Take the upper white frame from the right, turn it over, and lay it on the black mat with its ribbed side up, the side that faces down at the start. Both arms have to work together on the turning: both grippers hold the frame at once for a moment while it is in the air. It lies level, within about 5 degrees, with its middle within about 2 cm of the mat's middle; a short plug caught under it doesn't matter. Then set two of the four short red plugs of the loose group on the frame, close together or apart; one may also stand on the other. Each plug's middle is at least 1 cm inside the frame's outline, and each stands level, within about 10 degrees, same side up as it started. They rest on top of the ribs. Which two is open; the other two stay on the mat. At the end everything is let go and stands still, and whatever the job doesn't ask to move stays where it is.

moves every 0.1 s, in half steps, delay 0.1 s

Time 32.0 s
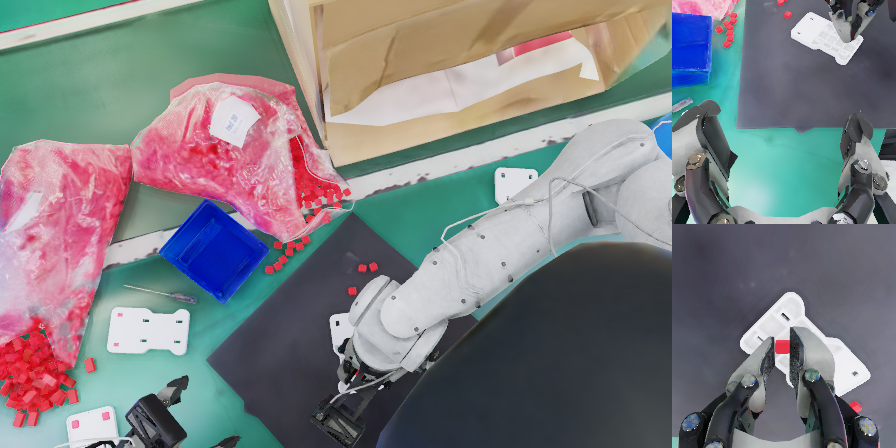C573 R503750269485597479420500560011e578677324 L455726259564543563570500428091e433656156

hold
hold
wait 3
R495502497
R490506495
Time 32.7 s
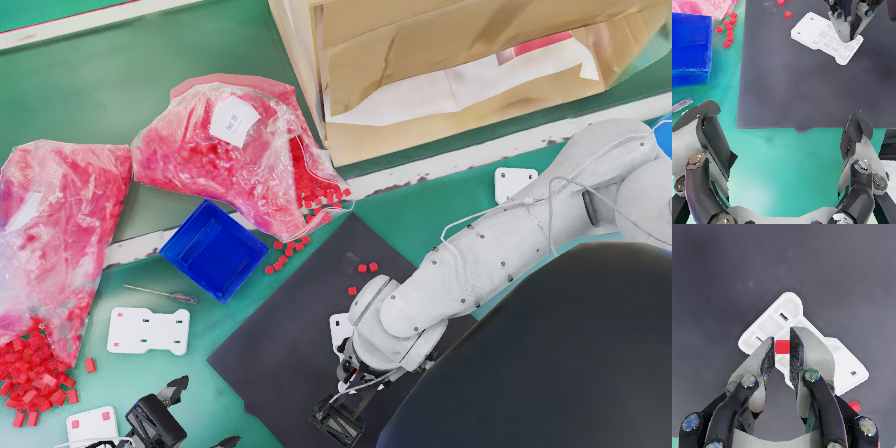C573 R502750269485597479420500560011e578677324 L455726259564543563570500428091e433656156

R490506495
R493510495
R496512496
R499510496e487494504
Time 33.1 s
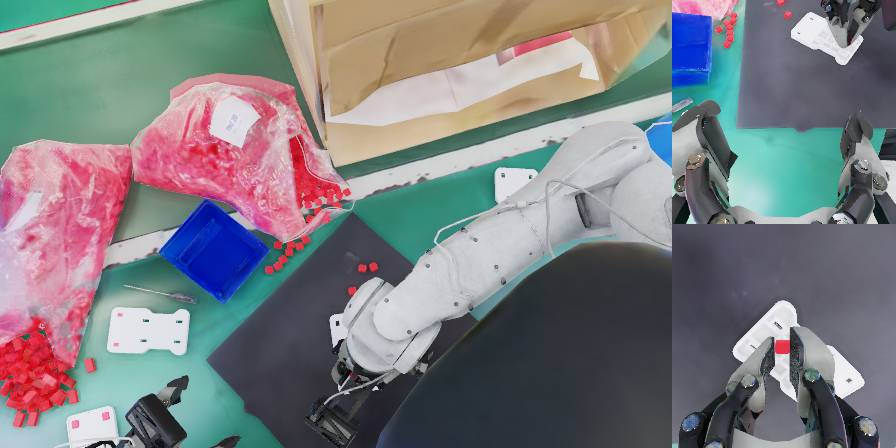C573 R501751269484597479420500560011e576677324 L455726259564543563570500428091e433656156

R503508497e488492505
hold
hold
hold
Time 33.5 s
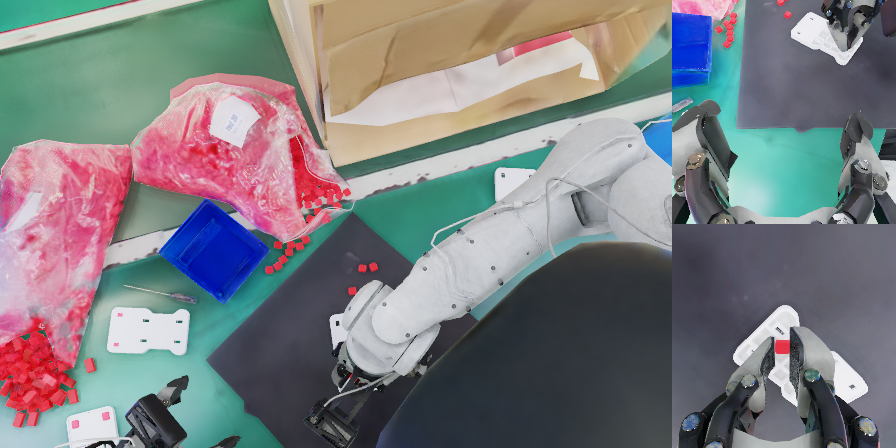C573 R501752268484596479420500560011e575677324 L455726259564543563570500428091e433656156

hold
R499500501501500499516
R499500501501500499516
R500500500501500499514
hold
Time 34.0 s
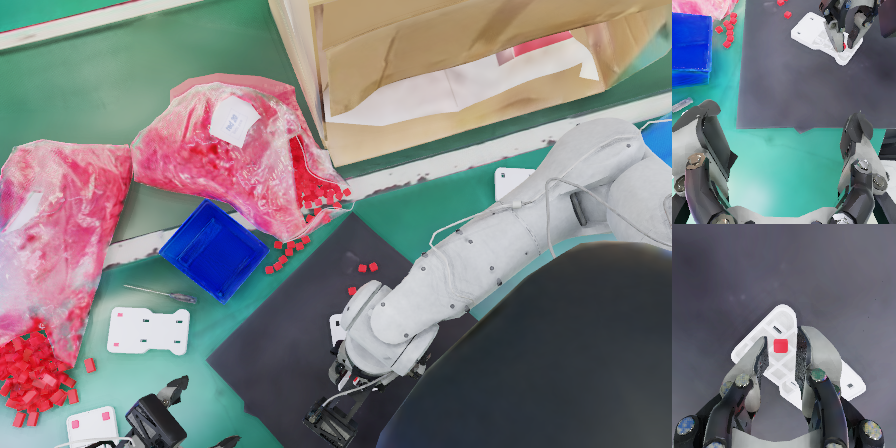C573 R500752268485597480420500560024e574677324 L455726259564543563570500428091e433656156

hold
hold
hold
R501492499
R501482499
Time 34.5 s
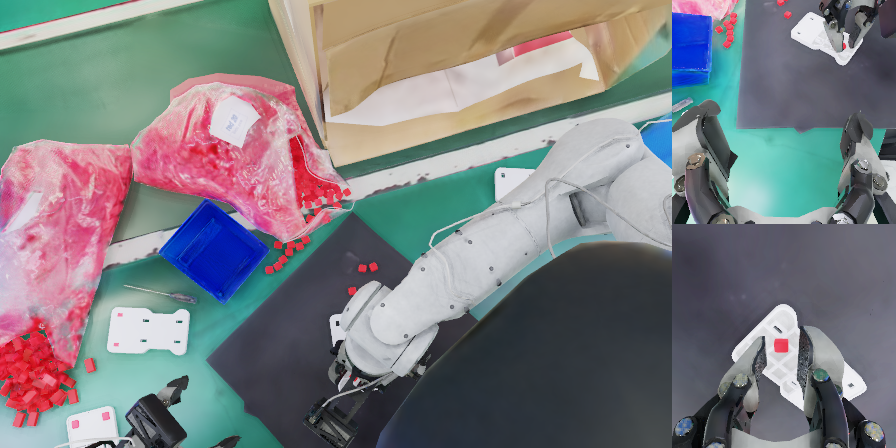C573 R501752268486597480420501560026e575676325 L455726259564543563570500428091e433656156

R497464521499490501500
R495450545500484503500
R492466593503470503500
R494488619503458503500
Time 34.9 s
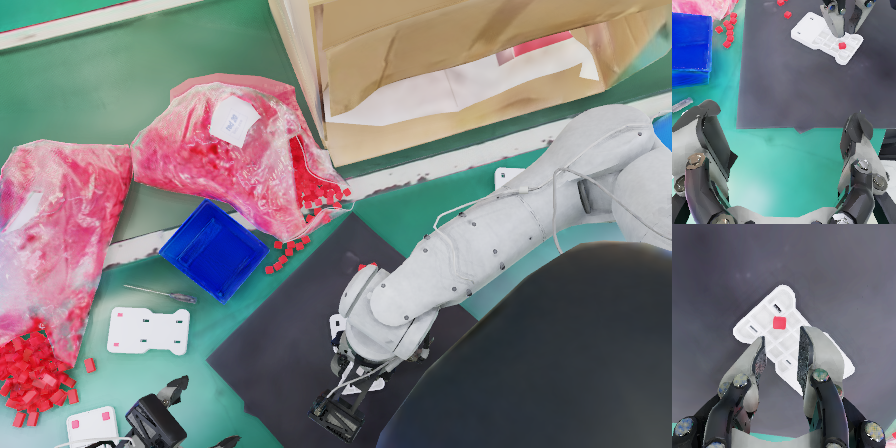C573 R502745275489596476411501546026e576671328 L455726259564543563570500428091e433656156

R494502640504458502500
R495500639501458501500
R496510606501470501500
R496520576503482500500
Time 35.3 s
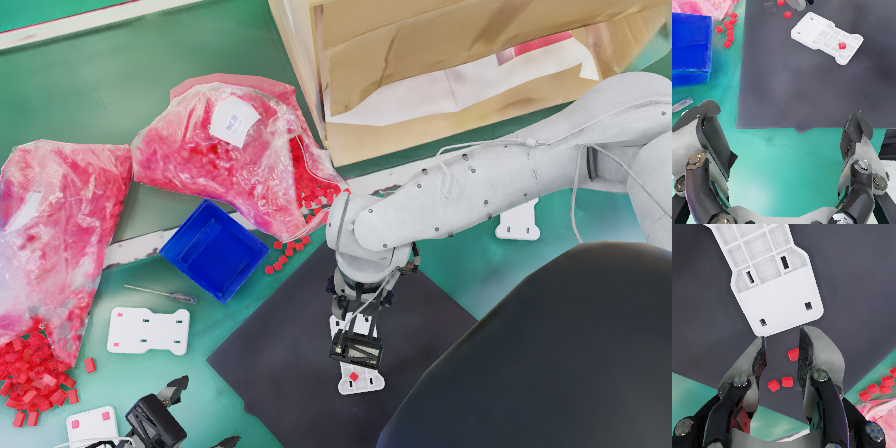C573 R501747298495596473402500519026e577663333 L455726259564543563570500428091e433656156

R501518537504490499500
R499508523
R497502503e488482505
Re488482505
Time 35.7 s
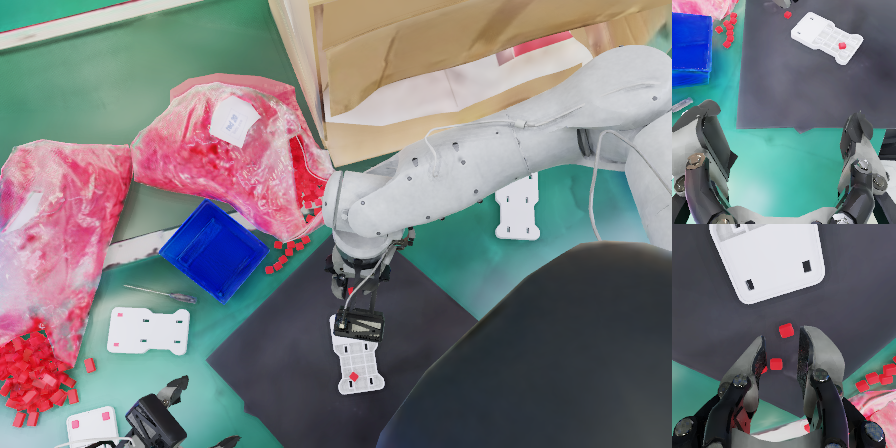C573 R502749303497597475401501515026e574656336 L455726259564543563570500428091e433656156

R497496505
R496498504
R497498503
hold
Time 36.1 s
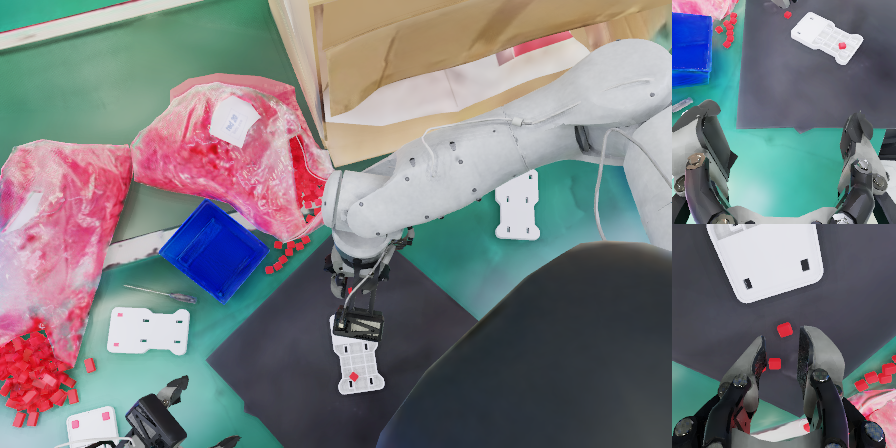C573 R502749303497597475401500515026e573654336 L455726259564543563570500428092e433656156

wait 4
R499506499
R499512499
R500512497
R503514497e479478503
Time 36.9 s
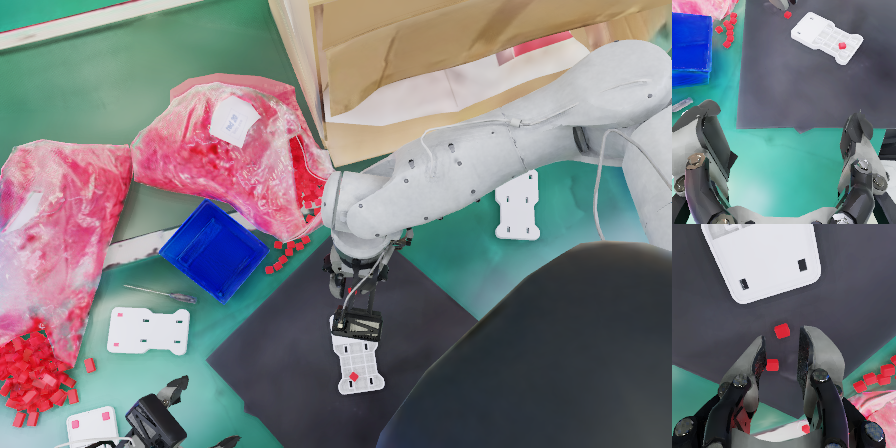C573 R501750303496597475401500515026e572654336 L455726259564543563570500428092e433656156

R500516497e473470506
R503512506
R501510504
R501512501
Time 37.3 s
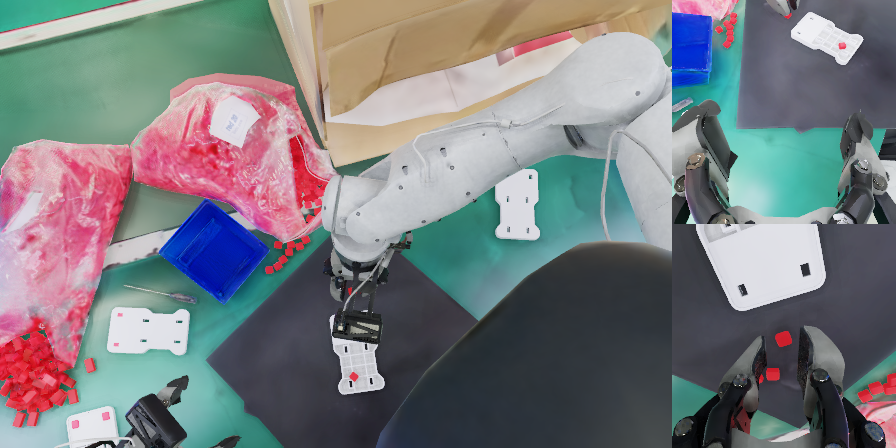C573 R501753303496597475401500515026e569651337 L455726259564543563570500428092e433656156

R500510500e477478502
R501510499e473470503
R501502504
R501500504
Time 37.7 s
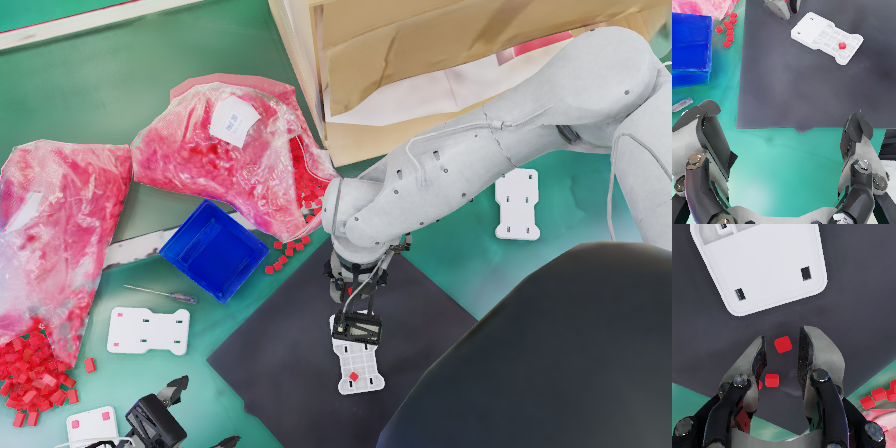C573 R501755302496597475401500515026e566648337 L455726259564543563570500428092e433656156

hold
hold
hold
R500502500500500500474
R500500500500500500474
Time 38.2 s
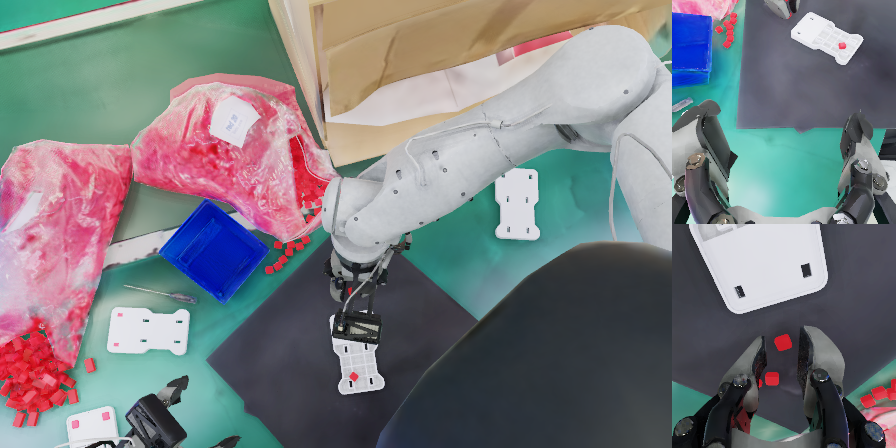C573 R501754303496597475401500515017e565648337 L455726259564543563570500428092e433656156

R500500500500500500484
R500500500500500500487
R500500500500500500487
R500500500500500500487
R500490500
R500480500
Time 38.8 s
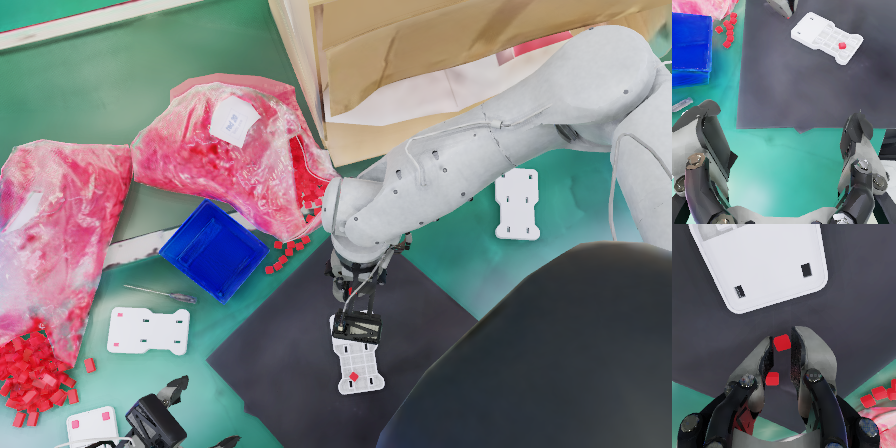C573 R501754303497597475401500515014e566647337 L455726259564543563570500428092e433656156

R504460480500504500490
R506444459500508500490e505456509
R515458412499516501490e498474504
R525482384501522501490
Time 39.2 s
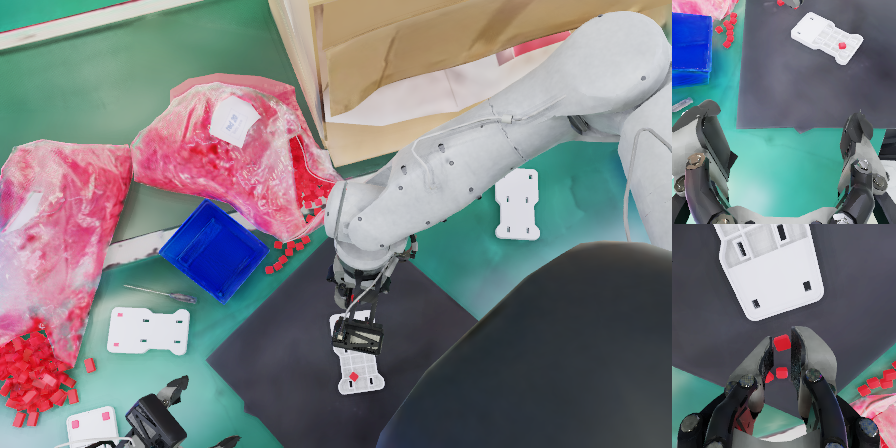C573 R502746295494597476403499524014e566644338 L455726259564543563570500428092e433656156

R532508388497514500490
R526520418496504498490
R514518458
R508512476
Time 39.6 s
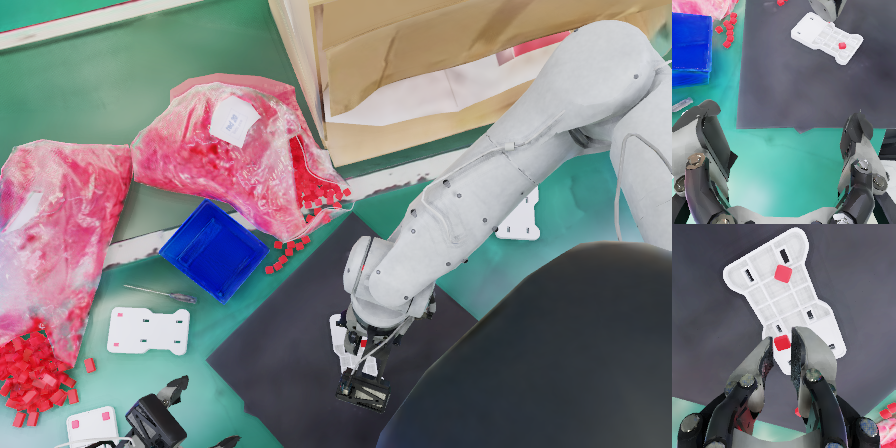C573 R506748280492597476405499530014e564646337 L455726259564543563570500428092e433656156

R503506492
R502502496
hold
hold
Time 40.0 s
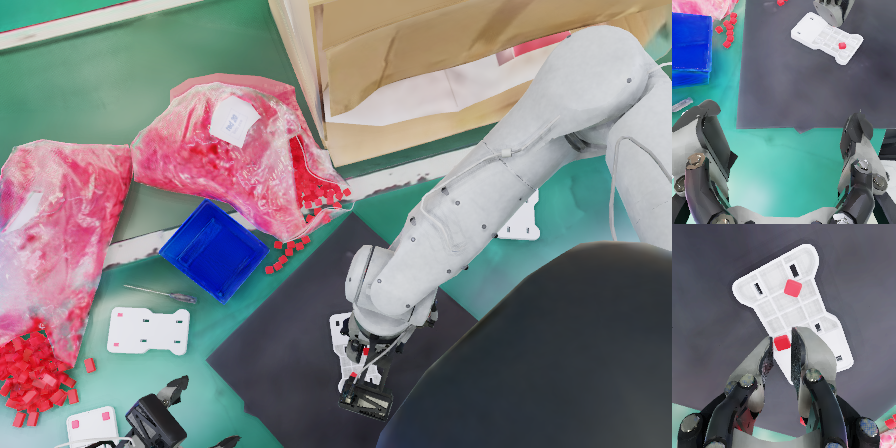C573 R506749278492597476405500530014e564647336 L455726259564543563570500428092e433656156

R501506501
R500512503
R501512501
R501510499
R501510499
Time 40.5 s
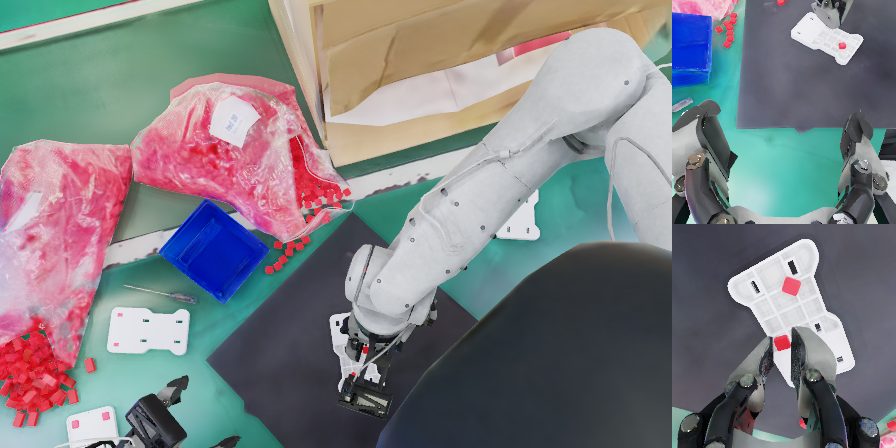C573 R506751279492597476405500530014e563648336 L455726259564543563570500428092e433656156

R501508499
R501508499
R500504497
hold
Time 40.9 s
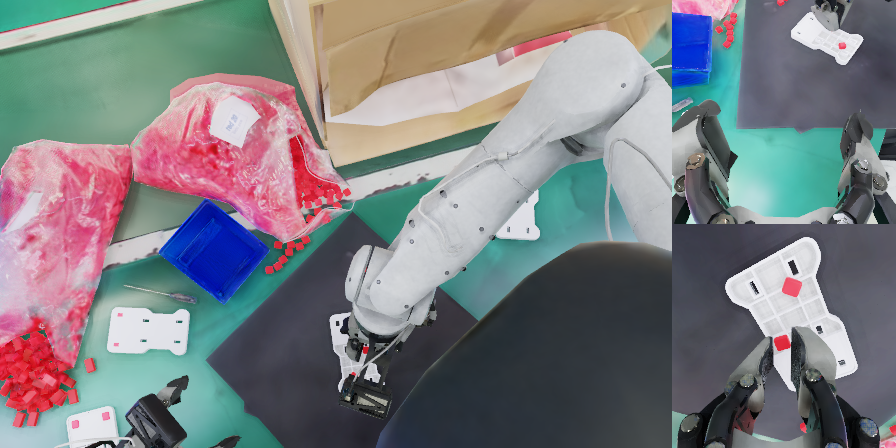C573 R506752279492597476405500530014e563649336 L455726259564543563570500428092e433656156

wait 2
R501500499500500500514
R501500499500500500514
R501500499500500500512
hold
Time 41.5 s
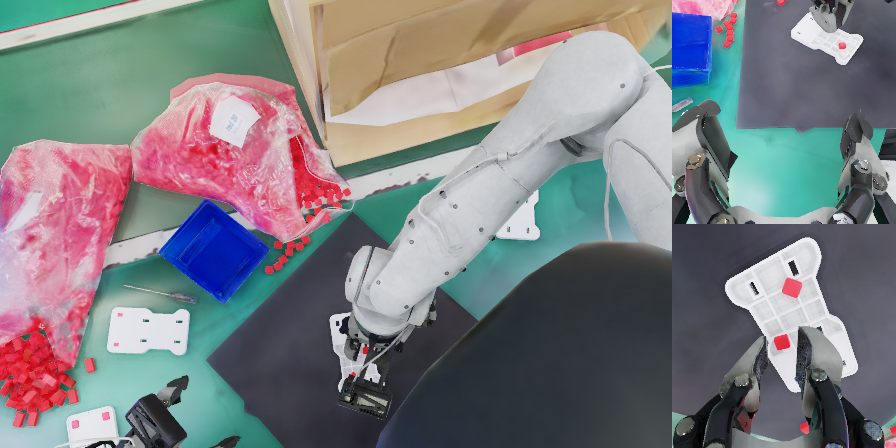C573 R506752279492597476405500530025e563649336 L455726259564543563570500428092e433656156

hold
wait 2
R500490500
R500480500
R509444519500504500500
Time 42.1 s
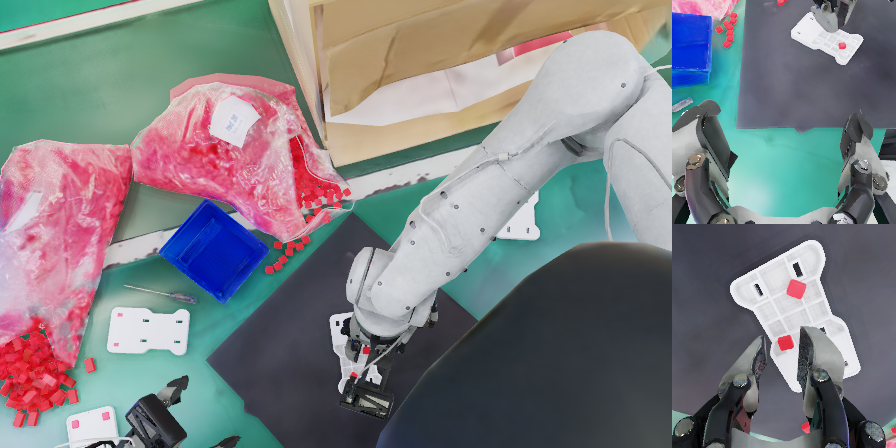C573 R507750278493597476405500530026e566646337 L455726259564543563570500428092e433656156

R518412538500508500500
R521408554501512501500
R524416557501512504500e588458515
R518446541501508501500e565478506
